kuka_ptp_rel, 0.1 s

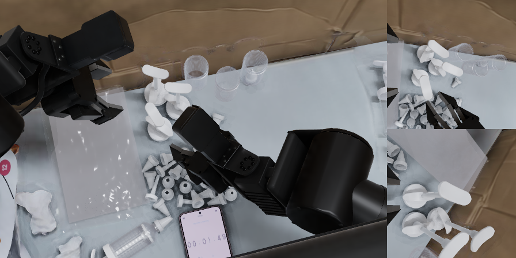R joints -1 -23 46 -115 -29 53 -18, 332 20 72, 52 42 -74, 63 -77 1, 25. L joints -53 50 -70 -116 22 56 -46, 409 119 193, 4 -42 -91, -100 -9 0, 53. Camera 160 45 921, 22 -5 -97, -22 -98 0

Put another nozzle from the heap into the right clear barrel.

R: PTP_REL {A1 -0.11, A2 0.04, A3 0.25, A4 0.60, A5 0.25, A6 -0.46, A7 0.25}
R: GRIP(25.8)
L: GRIP(54.3)
